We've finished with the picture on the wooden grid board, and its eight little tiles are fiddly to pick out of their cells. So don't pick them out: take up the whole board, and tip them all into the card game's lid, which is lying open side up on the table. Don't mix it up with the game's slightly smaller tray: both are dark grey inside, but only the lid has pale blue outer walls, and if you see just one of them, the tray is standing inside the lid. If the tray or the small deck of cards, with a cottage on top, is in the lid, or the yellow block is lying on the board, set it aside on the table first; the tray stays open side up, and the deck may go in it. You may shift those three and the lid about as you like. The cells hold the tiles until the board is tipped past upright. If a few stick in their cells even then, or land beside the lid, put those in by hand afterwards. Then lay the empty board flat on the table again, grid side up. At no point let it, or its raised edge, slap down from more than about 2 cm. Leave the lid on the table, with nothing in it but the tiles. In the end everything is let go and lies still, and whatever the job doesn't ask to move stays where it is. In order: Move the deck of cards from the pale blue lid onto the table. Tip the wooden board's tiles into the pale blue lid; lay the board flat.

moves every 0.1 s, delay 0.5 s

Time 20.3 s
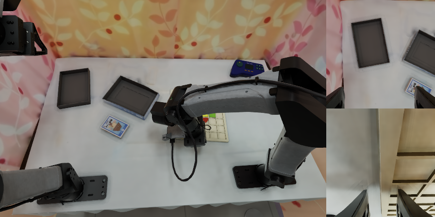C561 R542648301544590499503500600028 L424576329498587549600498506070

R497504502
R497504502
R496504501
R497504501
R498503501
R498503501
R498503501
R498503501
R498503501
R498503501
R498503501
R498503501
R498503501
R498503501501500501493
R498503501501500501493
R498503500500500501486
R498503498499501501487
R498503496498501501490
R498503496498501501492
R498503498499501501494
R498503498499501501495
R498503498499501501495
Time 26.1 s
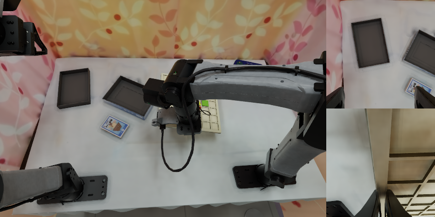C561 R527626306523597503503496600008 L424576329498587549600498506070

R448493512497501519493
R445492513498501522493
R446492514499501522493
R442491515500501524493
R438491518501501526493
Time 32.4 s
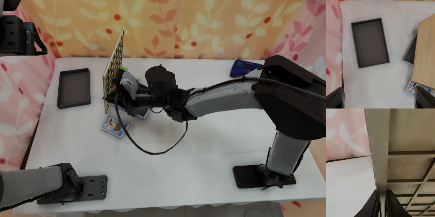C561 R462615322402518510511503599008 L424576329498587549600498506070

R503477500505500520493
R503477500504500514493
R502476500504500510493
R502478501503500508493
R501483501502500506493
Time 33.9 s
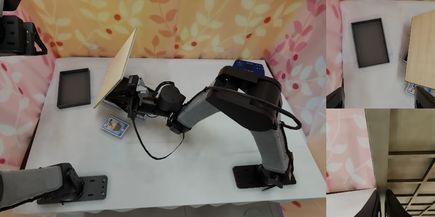C561 R463611322402482510510501599008 L424576329498587549600498506070

R500497500
R500497500
R500497500
R500497500
hold
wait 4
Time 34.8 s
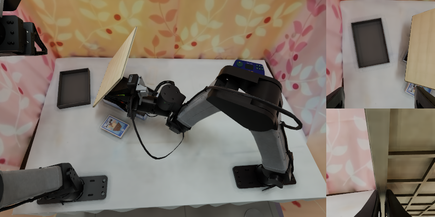C561 R463610322402481510510501600008 L424576329498587549600498506070

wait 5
R499499500499499493493
R499497500498500486493
R498493500497499480493
R498495499497499475493
R496506500495499471493
R495517501494499467493
R496526500493499465493
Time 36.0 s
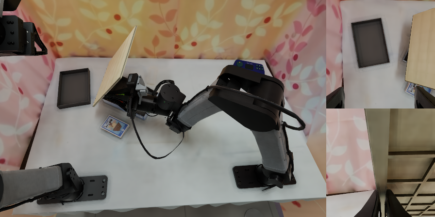C561 R462608322402485510510501599008 L424576329498587549600498506070

R499530498492500464493
R503531497492500464493
R505530496492500464493
R507527493493499465493
R509525490493499466493
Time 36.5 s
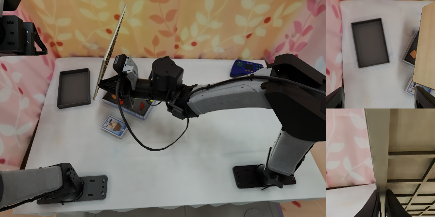C561 R460598323401509511511498599008 L424576329498587549600498506070

R516526488493498466493
R522531487493499464493
R531538485492499462493
R537543483491499461493
R545546481490499460493
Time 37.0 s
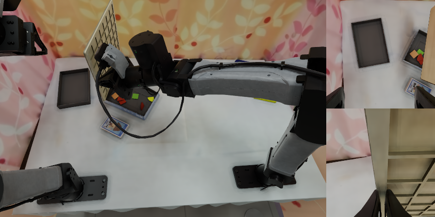C561 R459597325410542512512498599008 L424576329498587549600498506070

R549544480491498461493
R553543479491498462493
R555542477491498462493
R543539480492498470493
R543540480493498471493
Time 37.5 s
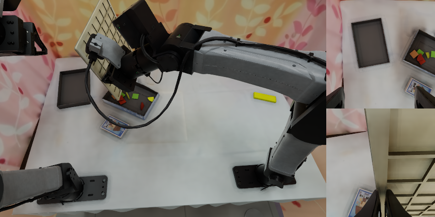C561 R467594323428568511512496599008 L424576329498587549600498506070

R545541480493499472493
R541537482494499474493
R545537481494499474493
R550536480494499473493
R550534480494499474493
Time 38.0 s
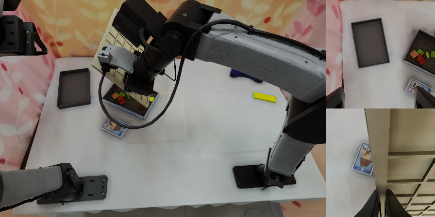C561 R483599319452588508510497599008 L424576329498587549600498506070

R552529479494499474493
R553524478495499475493
R553523478495499476493
R555526478495499475493
R556529479495499475493
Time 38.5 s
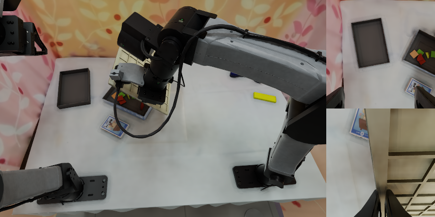C561 R495609315475597504508498600008 L424576329498587549600498506070

R556530479496499474493
R556530479496499474493
R555530480496499475493
R549525483496499478493
R549525483496500477493
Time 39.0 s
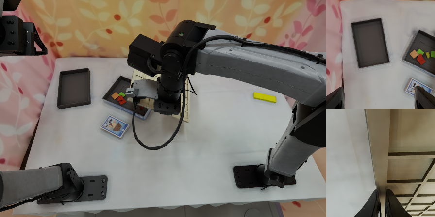C561 R510616311495600502507498600008 L424576329498587549600498506070

R548525484497500477493
R545522484497500479493
R542522485497500480493
R537519487498500482493
R535519487498501483493
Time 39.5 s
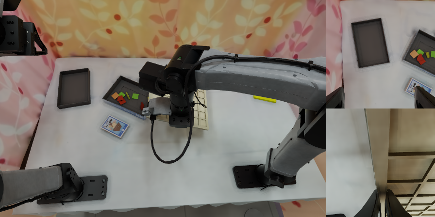C561 R523626307515599501505498600008 L424576329498587549600498506070

R533517488498501484493
R529513489498502485493
R526512490498502486493
R524512490497502487493
R524514489497502487493
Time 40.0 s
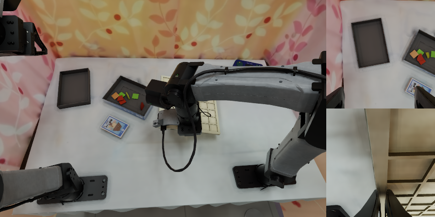C561 R533634304529596501502498600008 L424576329498587549600498506070

R524514489497502486493
R524515489497502486493
R524516489497502486493
R525515489496502485493
R525512489496502485493
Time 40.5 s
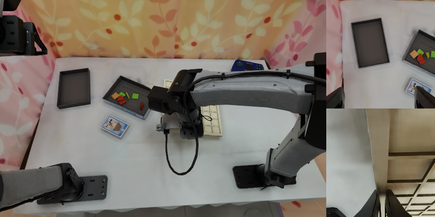C561 R535637304531595502502497600008 L424576329498587549600498506070

R524509489496502486493
R525508489496502486493
R525507489496502486493
R525507488496502486493
R523505489496502487493
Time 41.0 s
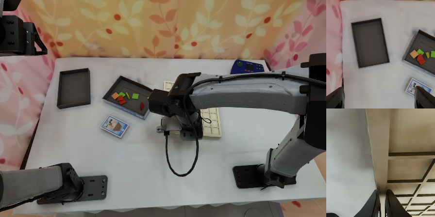C561 R535640304531595502502497600008 L424576329498587549600498506070

R519501491497501489493
R514498494498501493493
R509497497498500496493
R505498498
R502498499
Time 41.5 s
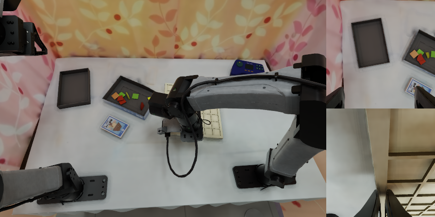C561 R538642302536593501503498600008 L424576329498587549600498506070

hold
hold
hold
hold
R499505501
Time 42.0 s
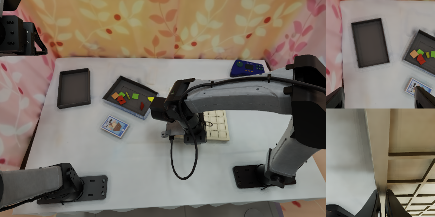C561 R541642301542591499503500600008 L424576329498587549600498506070

R499509501
R499512501
R498514501
R496514501
R495514502
R495514502
R495514502
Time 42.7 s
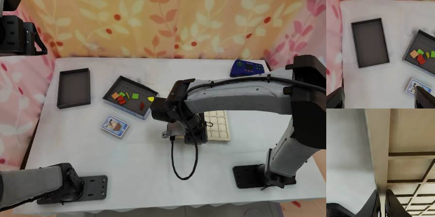C561 R542643301543590498503500600008 L424576329498587549600498506070

R495511502
R495508502
R496506502501500502515
R496506501501500501515
R497505501500500501513
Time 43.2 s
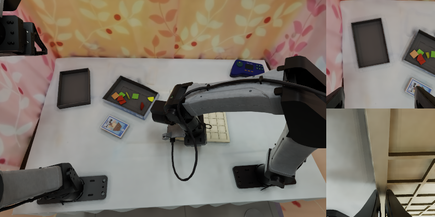C561 R542646300544590498503500600008 L424576329498587549600498506070

R497505501
R497504500
R498503500
R498502500
R498502500
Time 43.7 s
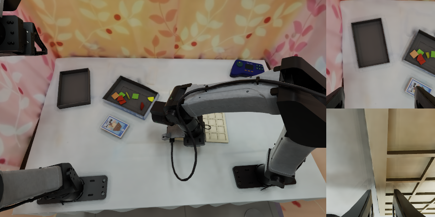C561 R542648301543590499503500600021 L424576329498587549600498506070

R498502500
R498502500
R498502500
R498502500
R498502500
R498502501
R498502501
R498502501
R498502500
R498502500
R498502501
R499490501
R499478500
R501458502501502502500
R504438503502503503500
R516428506504509504500
R530427509506514505500
R538437508506517504500
R538447507506517502500
R528462501504512500500
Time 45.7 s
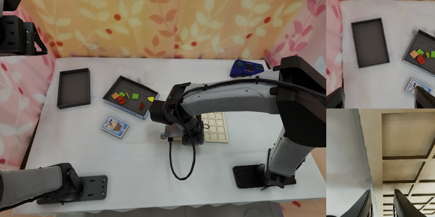C561 R539644302540591500503498600022 L424576329498587549600498506070

R519474497502507498500
R513480495501504498500
R511482496501503498500
R511482496502502498500
R510482496
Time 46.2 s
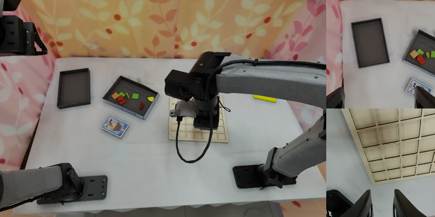C561 R546626308530595501521493598022 L424576329498587549600498506070

R509484497
R508488497
R506494498
R504499498
hold
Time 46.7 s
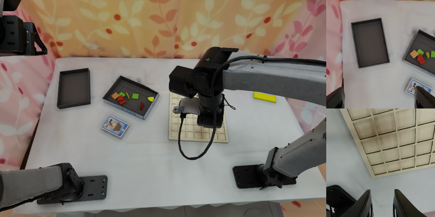C561 R547624307531595501523492597022 L424576329498587549600498506070

hold
hold
hold
hold
hold
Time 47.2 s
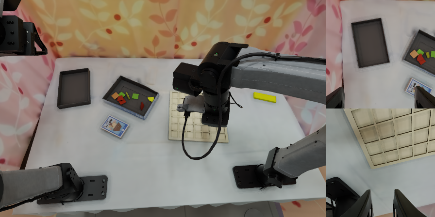C561 R550621307533594501524490597022 L424576329498587549600498506070

hold
hold
hold
hold
hold
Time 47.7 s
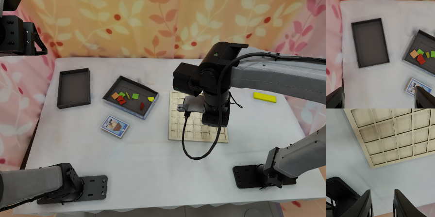C561 R550621307533594501524490597022 L424576329498587549600498506070

hold
hold
hold
hold
hold
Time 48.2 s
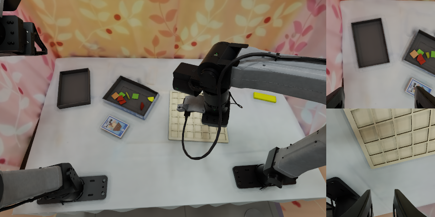C561 R550621307533595501524490597022 L424576329498587549600498506070

done
